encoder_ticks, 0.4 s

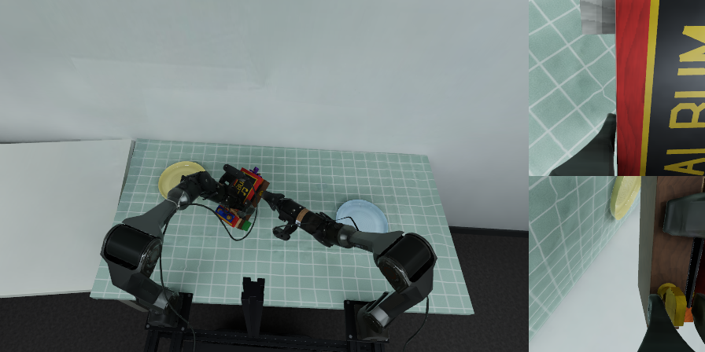R joints 41 95 -38 -17 -38 -109, 309 23 176, 58 76 -28, -18 46 87, 26. L joints -18 90 -55 -36 43 39, 304 104 134, 20 -49 -85, -62 -74 27, 87. Camera -141 30 1025, 53 1 -85, 6 -100 3
2515,3134,1614,1857,1614,807,26,1843,3073,1418,1634,2538,2493,87

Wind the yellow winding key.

2515,3136,1614,1857,1609,806,13,1843,3073,1418,1634,2538,2493,74
